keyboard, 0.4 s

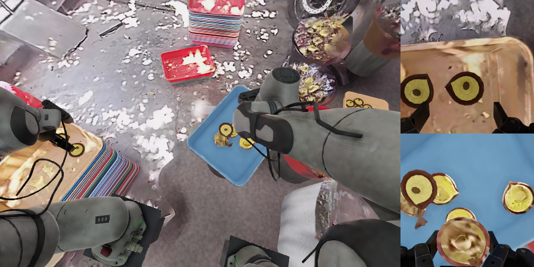R 221 726 316, 2 100 0, 96 -2 29, 70. L -556 736 263, -2 100 -2, 84 1 -54, 88. Camera 1309, 0 92 39, 100 0 0

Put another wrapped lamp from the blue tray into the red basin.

R> f1 x40 L> r43 i2 l1
